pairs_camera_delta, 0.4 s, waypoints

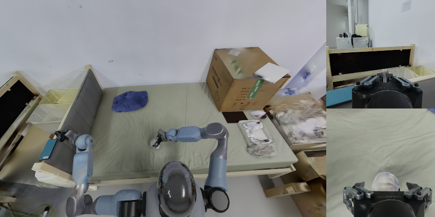R -82 314 1263, -52 36 77, 38 -72 59, 102. L -790 178 971, -93 -15 33, 33 -73 60, 10. Camera 1261, -2 -64 -77

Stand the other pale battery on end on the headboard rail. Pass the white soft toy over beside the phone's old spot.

R: position x=+0 y=+0 z=+0 rotation rx=-0.1 ry=+0.3 rz=-0.5 grip=+1 | L: position x=-44 y=-2 z=+16 rotation rx=-0.1 ry=-0.4 rz=-0.5 grip=-10
